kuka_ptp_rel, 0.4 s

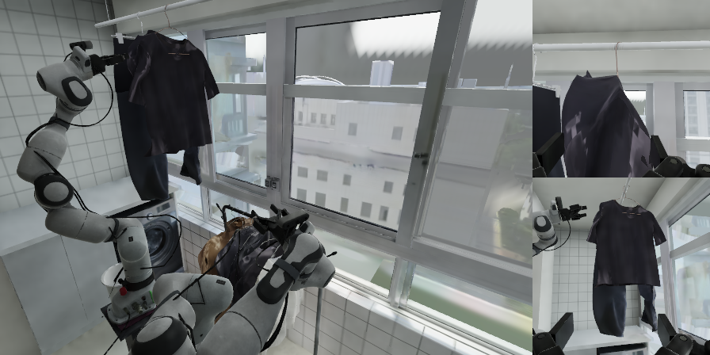R joints 36 -78 -72 -152 41 107 -97, 321 -233 1629, 16 94 30, 99 -15 -4, 88. L joints -18 -55 27 -90 6 148 18, 214 517 2186, 95 13 30, 14 -99 0, 88. Camera -344 -856 2104, 69 63 -36, 67 -74 0

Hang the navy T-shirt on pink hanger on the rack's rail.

R: GRIP(88.1)
L: PTP_REL {A1 -4.80, A2 5.32, A3 2.81, A4 4.28, A5 -0.01, A6 3.12, A7 0.38}
L: GRIP(88.3)
